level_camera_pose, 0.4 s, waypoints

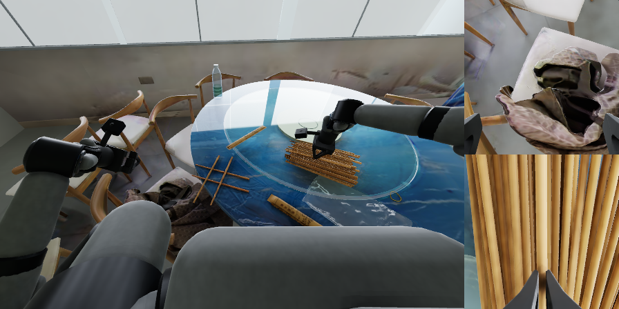R 347 469 445, 0 100 0, 42 0 91, 5. L -361 386 357, -4 76 65, 96 21 -18, 89. Base. Camera 549, 0 72 70, 100 0 0
R587617361500600500542500591005 L410596339496576565596521482089 B500500500

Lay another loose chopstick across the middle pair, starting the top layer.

R581611360501600500543500590000 B500500499
